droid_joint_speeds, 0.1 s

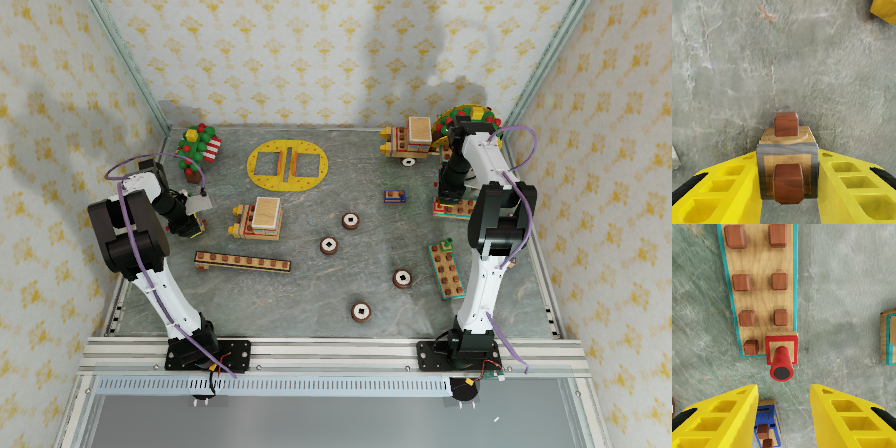R joints -2 123 108 -75 0 97, 415 -311 93, -1 0 -100, -99 14 1, 35. L joints 25 115 78 -51 14 85, 357 401 24, 11 -21 -97, -90 -44 0, 31. Camera -165 3 954, 49 -1 -87, 0 -100 1

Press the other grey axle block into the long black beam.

[0.00, 0.00, 0.00, 0.00, 0.00, 0.00, 0.63, 0.03, 0.02, 0.05, -0.04, 0.03, 0.02, 1.00]
